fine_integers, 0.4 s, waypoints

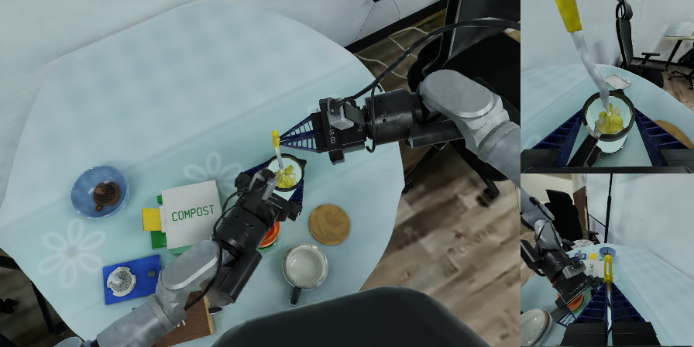R 455 -108 242, 13 96 -26, 98 -9 16, 7. L 442 -117 104, 69 -68 -26, -71 -71 0, 88. Camera 148 7 867, 37 -9 -92, -23 -97 0
45492,-10783,24241,-14270,-14709,-12555,702,44243,-11682,10376,20144,-8336,15495,8794

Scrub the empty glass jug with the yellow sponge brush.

45381,-10879,26328,-14326,-14686,-12443,0,44234,-11742,10453,20147,-8330,15489,7500
